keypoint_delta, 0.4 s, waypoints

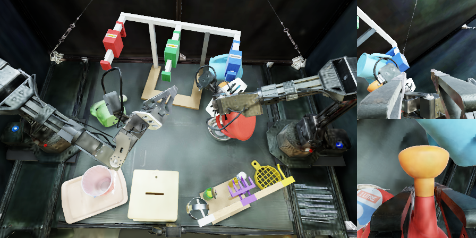R 203 684 448, 29 72 63, 65 -63 41, 22. L -13 473 321, 53 -12 84, 42 -82 -38, 31. Camera 840, 2 89 45, 100 -2 0

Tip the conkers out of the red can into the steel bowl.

R526481493481490512456523493 L500500500502496498498504502
